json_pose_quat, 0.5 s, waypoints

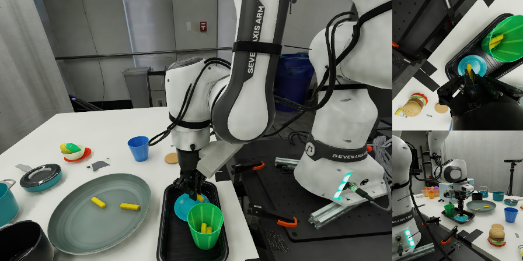R 353 2 46, -1 0 -100, 68 73 -1, 12. Camera 365 380 449, -5 -88 -48, -100 8 -4
{"arm": {"position": [0.353, 0.002, 0.046], "rotation": [0.006, -0.367, -0.930, 0.004], "gripper": 0.012}}

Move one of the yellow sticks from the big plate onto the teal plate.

{"arm": {"position": [0.348, 0.002, 0.026], "rotation": [-0.002, -0.384, -0.923, -0.001], "gripper": 0.000}}
